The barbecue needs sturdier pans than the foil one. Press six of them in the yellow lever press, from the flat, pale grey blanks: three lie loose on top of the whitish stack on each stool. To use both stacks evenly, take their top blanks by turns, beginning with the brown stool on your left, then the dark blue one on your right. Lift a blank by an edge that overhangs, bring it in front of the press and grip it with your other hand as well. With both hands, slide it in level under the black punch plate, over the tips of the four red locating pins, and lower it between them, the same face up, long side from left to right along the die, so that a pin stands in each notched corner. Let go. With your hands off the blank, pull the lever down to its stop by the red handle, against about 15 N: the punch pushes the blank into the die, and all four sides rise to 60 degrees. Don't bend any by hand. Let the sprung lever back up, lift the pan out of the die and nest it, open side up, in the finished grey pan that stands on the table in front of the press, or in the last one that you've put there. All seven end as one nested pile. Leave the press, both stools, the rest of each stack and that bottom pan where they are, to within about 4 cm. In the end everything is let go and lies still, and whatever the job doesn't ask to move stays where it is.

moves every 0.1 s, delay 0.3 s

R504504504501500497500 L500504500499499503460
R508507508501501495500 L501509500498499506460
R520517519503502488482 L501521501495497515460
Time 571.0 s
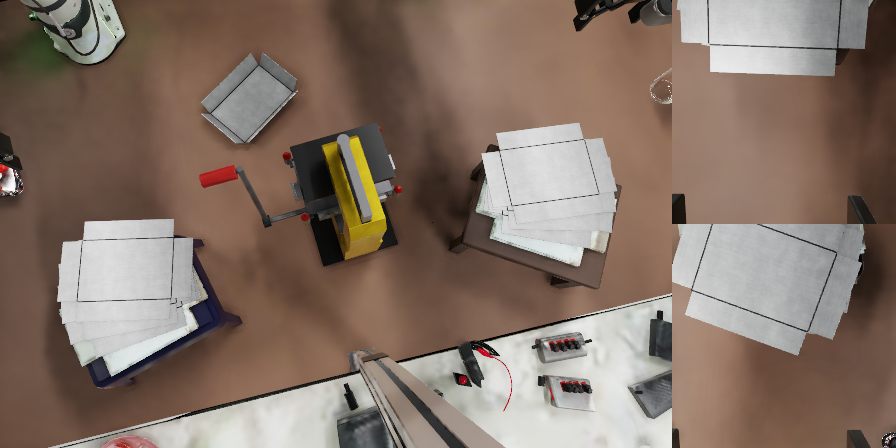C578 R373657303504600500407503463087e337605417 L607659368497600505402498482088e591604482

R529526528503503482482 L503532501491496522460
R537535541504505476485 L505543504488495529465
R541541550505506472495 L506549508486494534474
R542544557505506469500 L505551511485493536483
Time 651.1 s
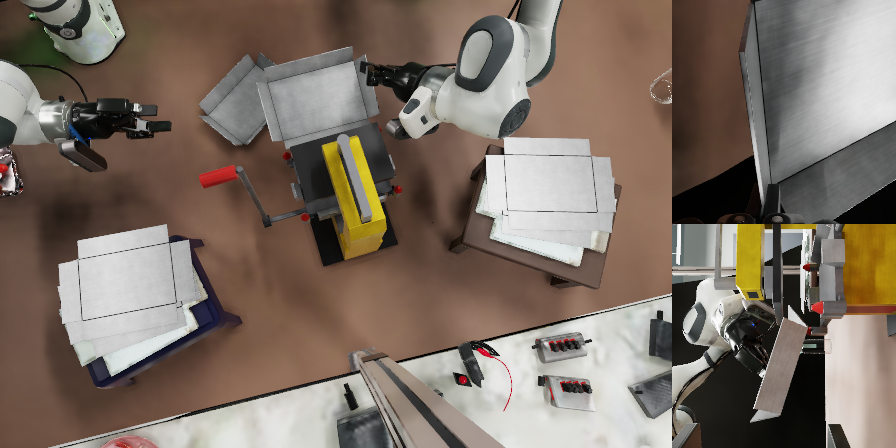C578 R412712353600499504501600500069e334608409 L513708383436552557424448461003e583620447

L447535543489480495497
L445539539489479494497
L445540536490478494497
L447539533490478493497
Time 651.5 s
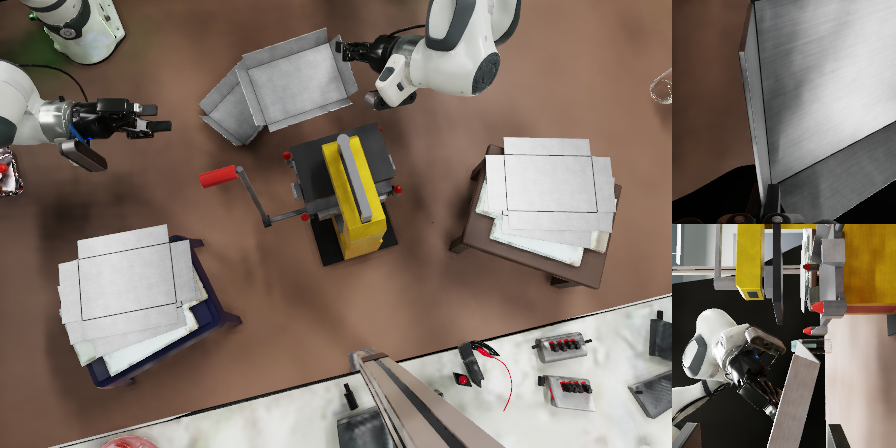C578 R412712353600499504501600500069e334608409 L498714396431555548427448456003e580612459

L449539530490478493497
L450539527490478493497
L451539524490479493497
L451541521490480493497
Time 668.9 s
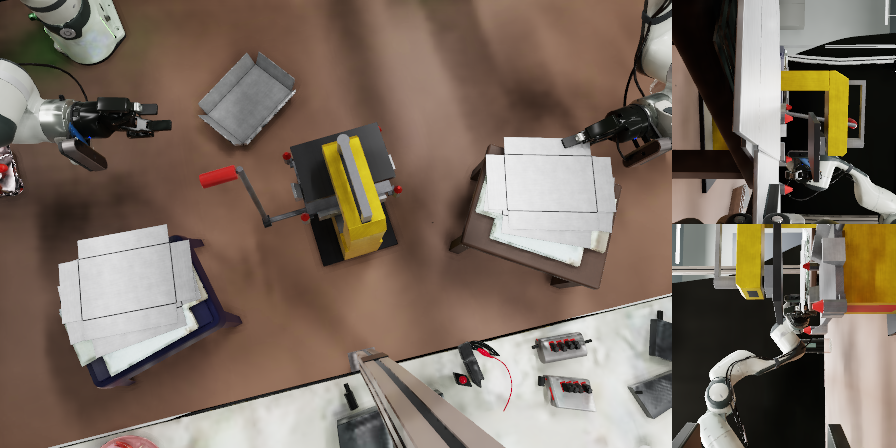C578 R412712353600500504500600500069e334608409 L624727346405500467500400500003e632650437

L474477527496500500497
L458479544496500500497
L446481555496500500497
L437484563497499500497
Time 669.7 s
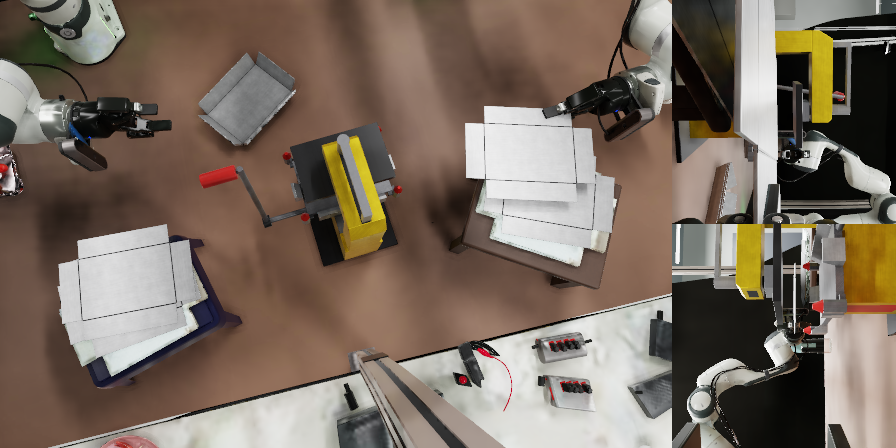C578 R412712353600500504500600500069e334608409 L609720362405497469503400502003e626634445

R518502515499501500500 L437485567497497497497
R525504523 L438485567497498496497
R529504529499502500500 L439485566497498496497
R530504532 L438485558497497496497
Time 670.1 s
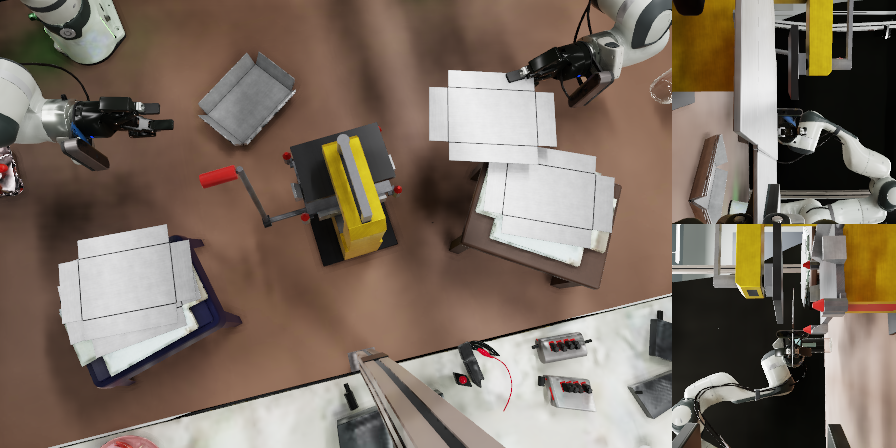C578 R414712354600500504500600501069e335608409 L590718382405496469504400501003e617621454

R530503533498502501500 L436485551497497496497
R528502533497502501500 L431487532496495496497
R528501533497502501500 L427489515496492497497
R527500532497502501500 L421492498496491497497
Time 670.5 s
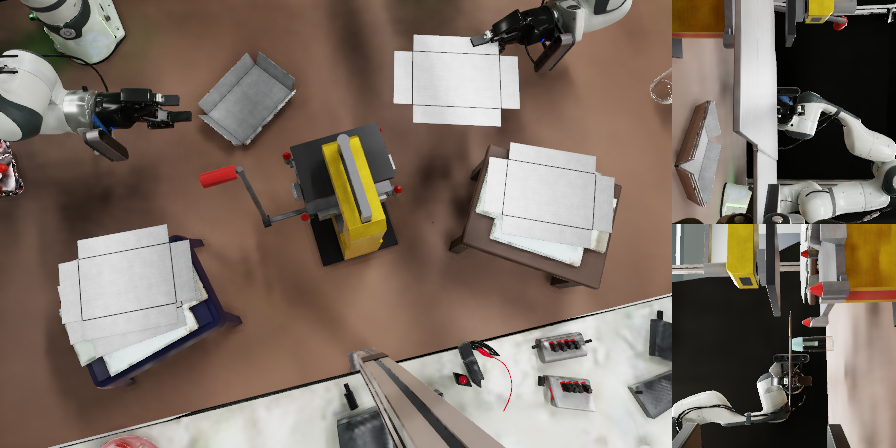C578 R423713360600499503501600502069e338607410 L572716402405496469504400500003e609611466

R527500532497502501500 L418494489496491497497
R527500532497502501500 L418495483496490497497
R527501532497502500500 L418495480496490497497
R526501532497502500500 L419495479496490497497
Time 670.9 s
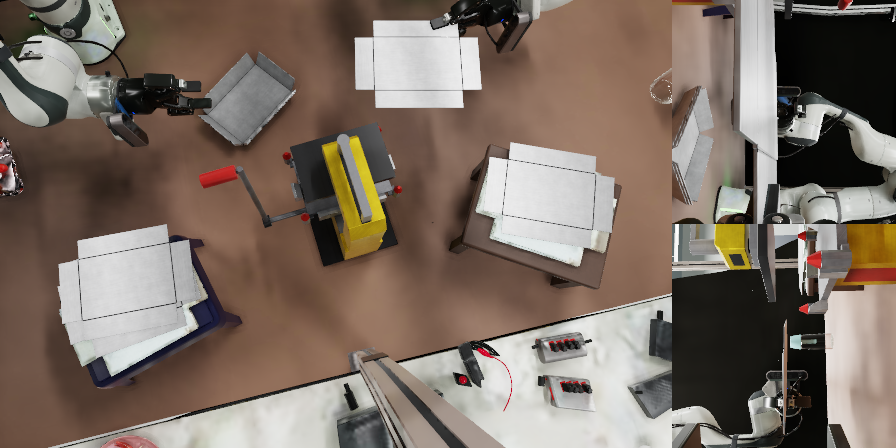C578 R433715369600499502501600502069e341607413 L549716409407497463503400501003e599606475

R526502531497502501500 L420494478496491498497
R526502530497502501500 L423494475496491498497
R527502530497502501500 L426495472497492499497
R528502529497502500500 L434496469497492499497
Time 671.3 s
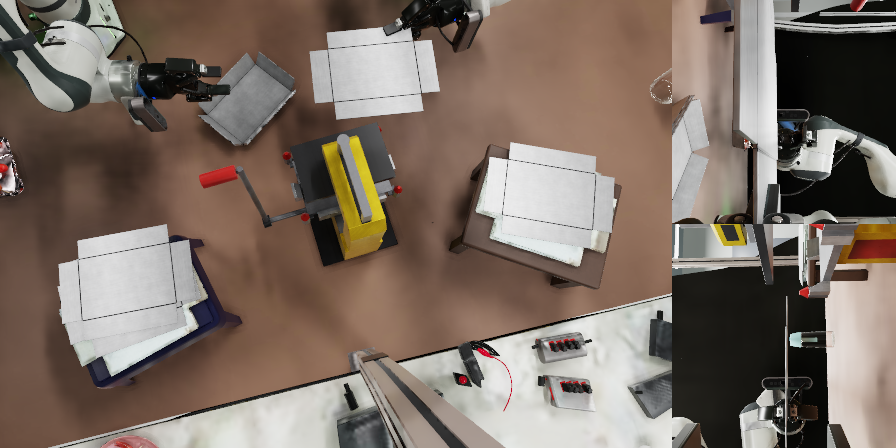C578 R443715377600499500501600501069e345606416 L524717406411499455501400501003e588605477

R528503528497502500500 L440498466497493500497
R530503522497502500500 L453500468497494500497
R533505516497501501500 L463501471498495500497
R538504508 L475501476498496500497
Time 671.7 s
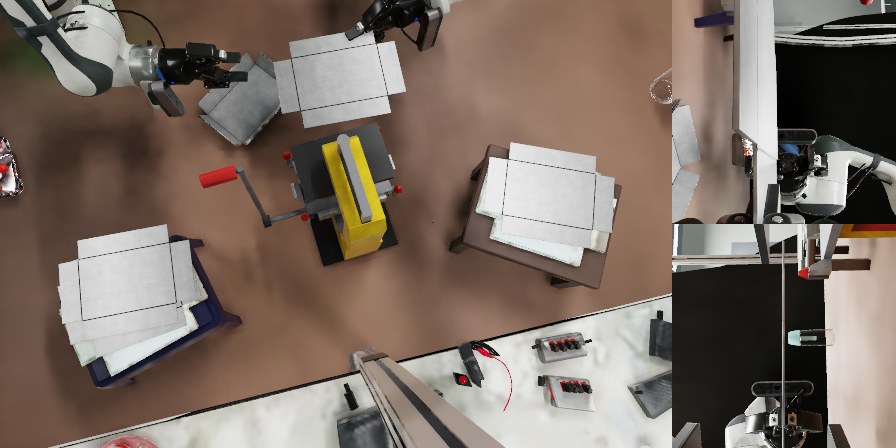C578 R451716384600499498501600501069e348606418 L506717403414500449499400501003e581605478

R542504502 L483499480498496501497
R542504498 L488497483498497501497
R539505497 L489496485498497501497
R531506496498501500460 L489494486497498501497
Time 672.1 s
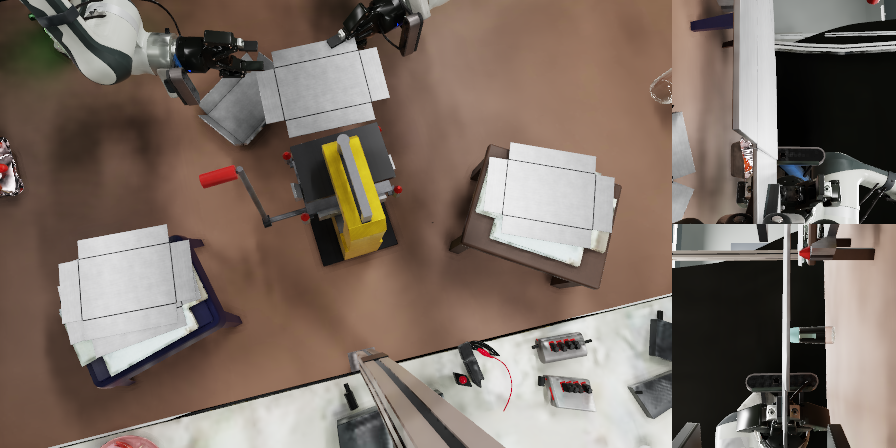C578 R461716391600500497500600500069e351607419 L496718399416500446499400502003e578606473

R523506497499501500460 L489494486497498501497
R514505497499501500460 L490495489
R508504498498501500467 L493497492
R505503498498501500476 L497500496
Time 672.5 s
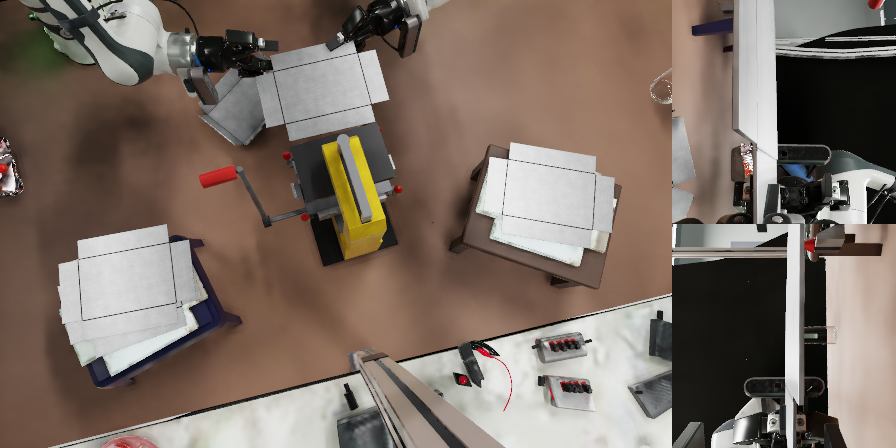C578 R470716391600500498500600500066e355609417 L495718398417500445499400502003e578607472

R503503498498501500485
R503502499498501500494
R503502499 L502500501
R503502499 L502499501
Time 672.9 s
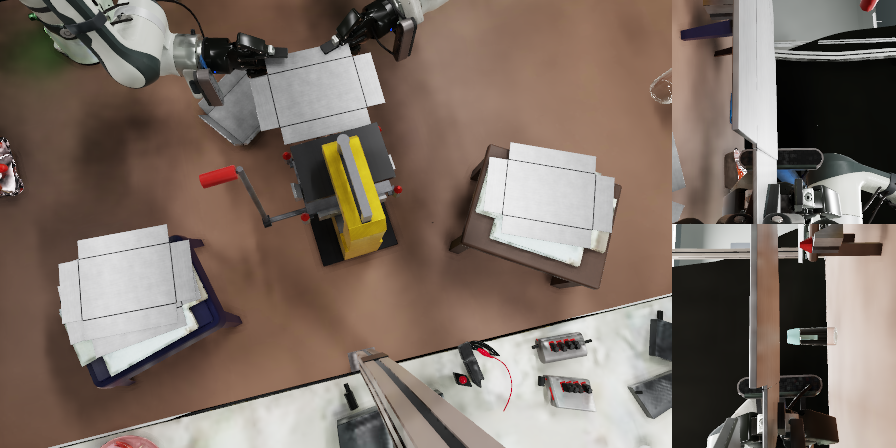C578 R473716391600500497500600500026e357610414 L493717394417498444500400504003e577608470

R502501499 L502499501
L502499501
L502499501
L502499501
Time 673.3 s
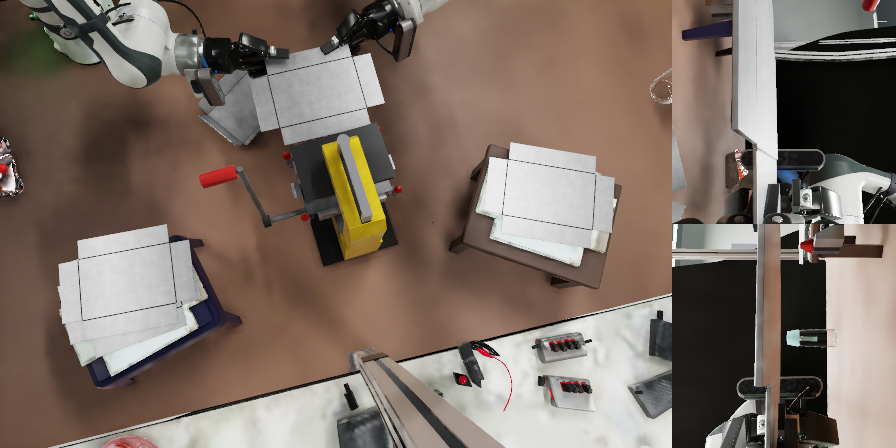C578 R474717391600500497500600499023e357610414 L492717394417498444500400504003e577608470

L502499501
L502499501
L502499501
L502499501
L502499501
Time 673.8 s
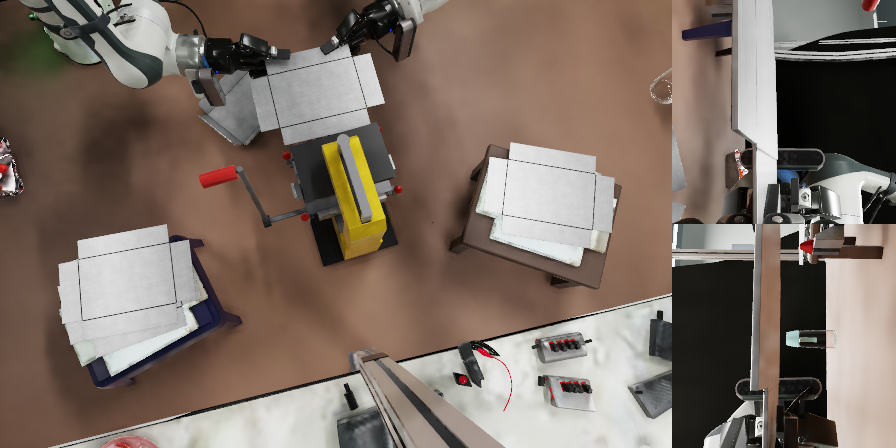C578 R474717391600500497500600498023e357610414 L492717394417498444500400504003e577608470

L501498500
L501498500
L501498500
hold
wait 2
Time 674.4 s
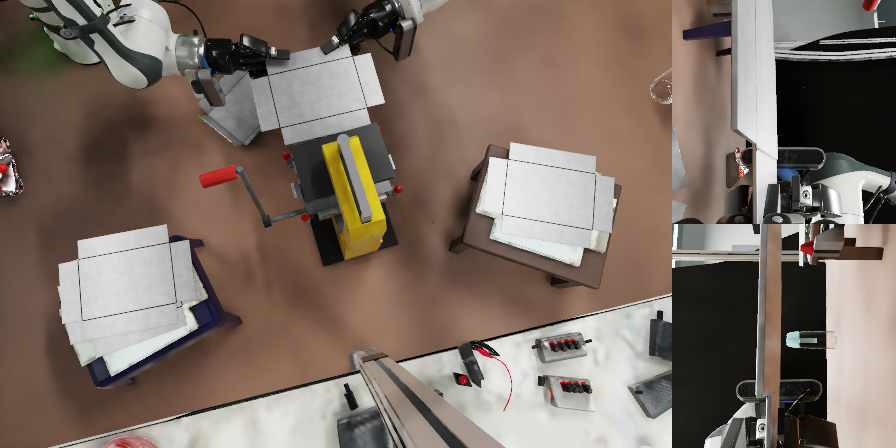C578 R474717390600500496500600498023e357610414 L493717395417498444500400504003e577608470

hold
hold
hold
R499500500500500500476
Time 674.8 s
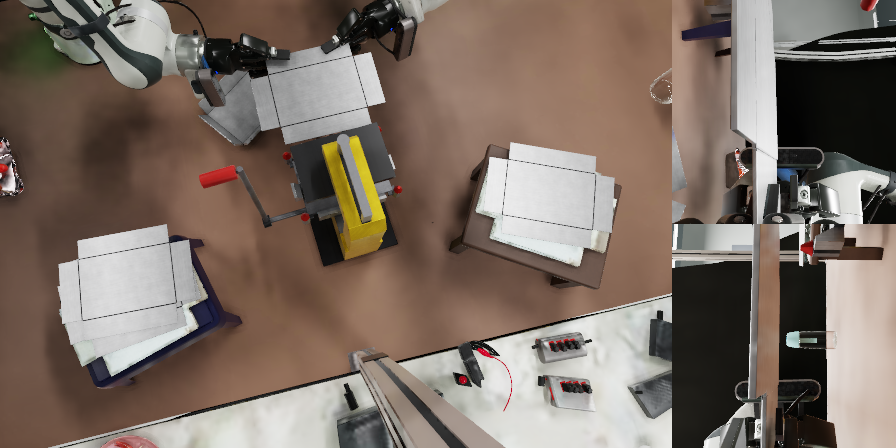C578 R474717390600500496500600498023e357610414 L493717395417498444500400504003e577608470

R499500500500500500476
R499500500500500500479
R499499500500500500488
R499498500
R499498500
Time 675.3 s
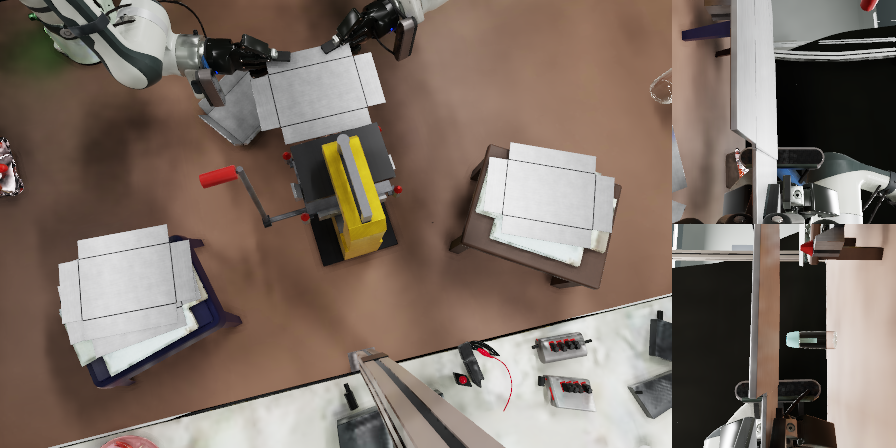C578 R474717390600500496500600499007e357610414 L493717395417498444500400504003e577607470

R501500495 L501502495
R502502489500499500497 L502503490
R506502475 L505503476501499500497
R510502461500497500497 L509504462501498500497
R514504446501497500497 L513505447
R517506435501496500497 L516507437501498500497
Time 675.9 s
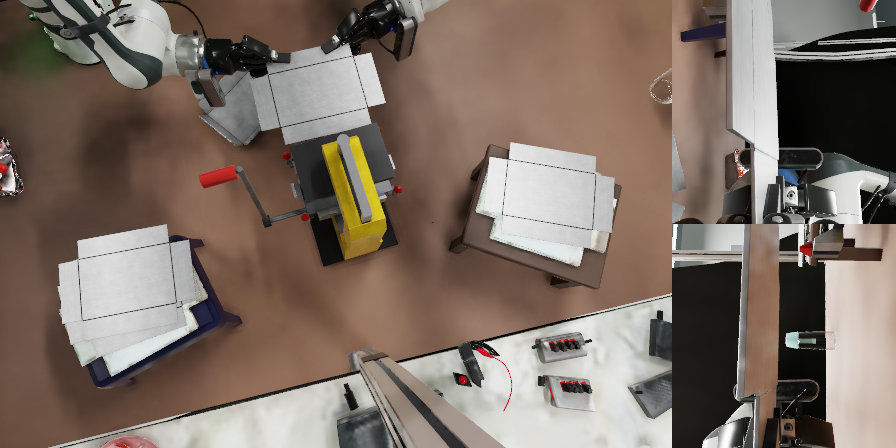C578 R474717390600500496500600498003e357611413 L493716394418498443500400505003e577608470

R519509431501496501497 L517511432502498500497
R519512430502496501497 L518514431502498500497
R518516434502497501497 L517517435
R517518438502498501497 L516520438502499500497
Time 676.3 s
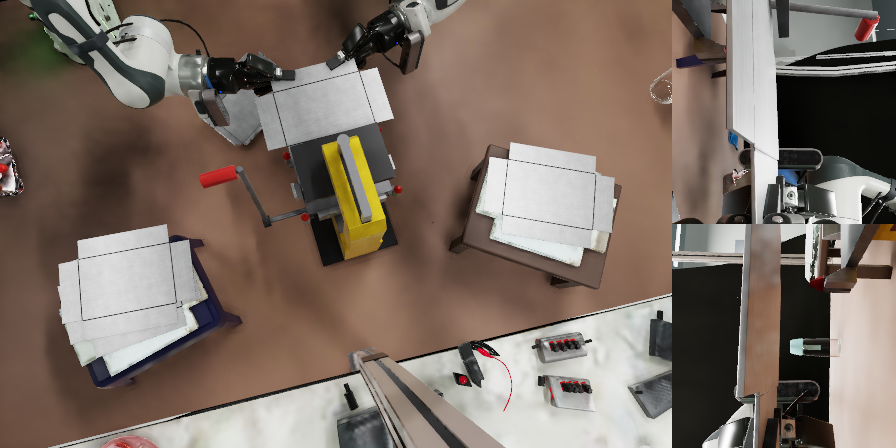C578 R478715376600499499501600497003e358613407 L497714381419498441499400505003e579609467

R516520446 L514522446
R514521452 L513522452
R511520464 L510521463
R508518473502498502497 L507519472
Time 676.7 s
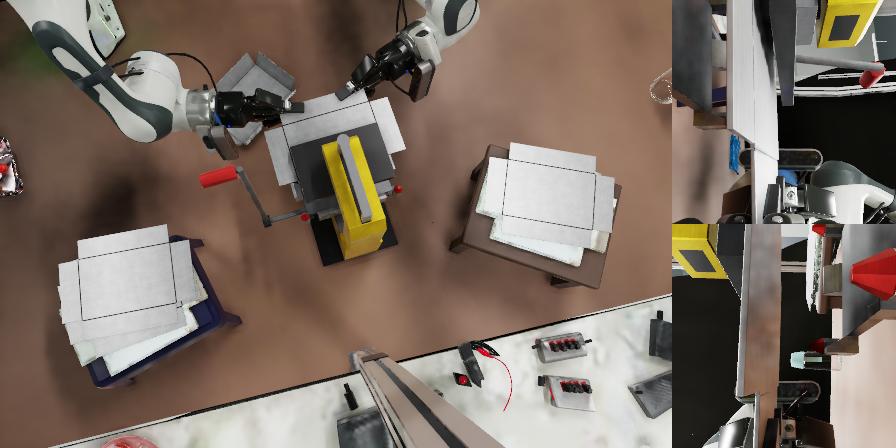C578 R483715358600498501502600497003e360618398 L502715364421498439499400505003e581612459

R504515483502498502497 L503516482
R502513490502498502497 L501514489
R501511495 L500512493
R500510497 L499511495
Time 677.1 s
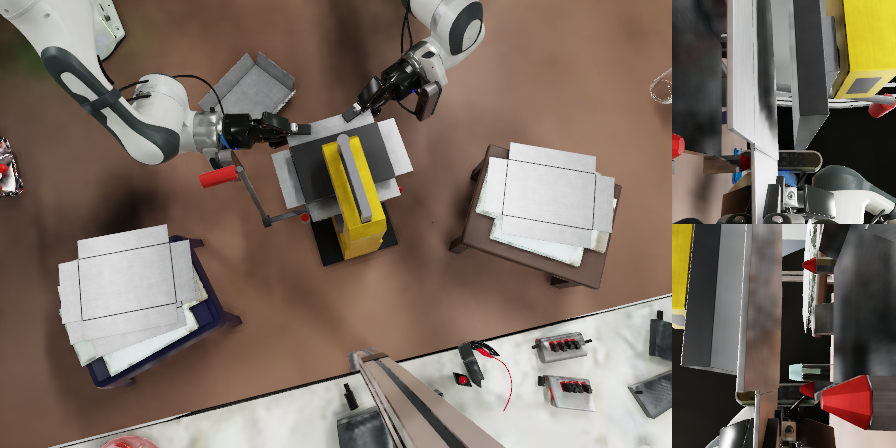C578 R486718348600498501502600497003e363623392 L505717354421498438499400505003e582616453

R500510498 L499511496
R500509498 L499510497
R501508499 L500509498
R501505500 L500507499
